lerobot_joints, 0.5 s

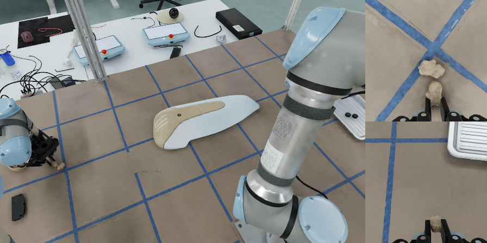R joints 42 -67 111 -151 -103 39, 466 -789 85, 0 -38 -93, -100 -1 0, 17. L joints -86 -120 -104 -45 90 146, 607 288 14, 0 0 -100, -62 79 0, 16. Camera -3 1 828, 56 -26 -79, -41 -91 0
{"right_j1.pos": 41.8, "right_j2.pos": -67.0, "right_j3.pos": 110.8, "right_j4.pos": -151.3, "right_j5.pos": -103.2, "right_j6.pos": 39.4, "right_grip.pos": 19, "left_j1.pos": -86.3, "left_j2.pos": -120.4, "left_j3.pos": -103.8, "left_j4.pos": -45.0, "left_j5.pos": 90.1, "left_j6.pos": 145.8, "left_grip.pos": 18}

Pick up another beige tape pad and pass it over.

{"right_j1.pos": 29.1, "right_j2.pos": -53.4, "right_j3.pos": 111.1, "right_j4.pos": -184.2, "right_j5.pos": -107.1, "right_j6.pos": 23.4, "right_grip.pos": 0, "left_j1.pos": -86.3, "left_j2.pos": -120.4, "left_j3.pos": -104.0, "left_j4.pos": -44.8, "left_j5.pos": 90.1, "left_j6.pos": 145.8, "left_grip.pos": 0}
